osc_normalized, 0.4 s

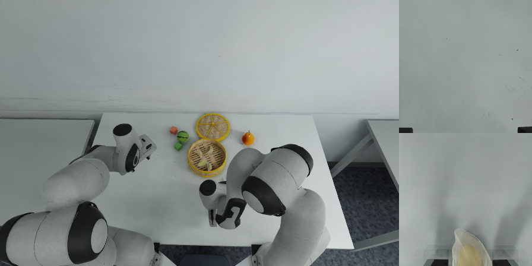R 224 -42 19, 0 -12 -99, 100 2 0, 32. L 372 313 212, 0 0 -100, 72 -69 0, 78. Camera -115 1 1185, 56 3 -83, 2 -100 -2

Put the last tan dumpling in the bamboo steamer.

[-0.001, 0.002, 0.006, -0.004, 0.004, 0.000, 0.65, 0.000, 0.000, 0.000, 0.000, 0.000, 0.000, -1.00]
